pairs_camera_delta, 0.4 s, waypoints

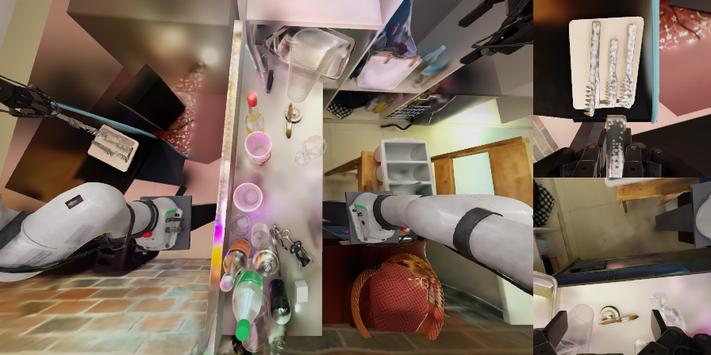R 419 -287 322, -13 12 98, -15 98 -14, 90. L -880 -265 623, 14 23 96, 37 -91 16, 21. Camera 905, 3 -14 -99

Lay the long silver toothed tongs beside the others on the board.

R: position x=+0 y=+0 z=+0 rotation rx=+0.0 ry=-0.1 rz=+0.1 | L: position x=-137 y=+65 z=+69 rotation rx=+1.0 ry=+0.7 rz=+3.5 grip=-21
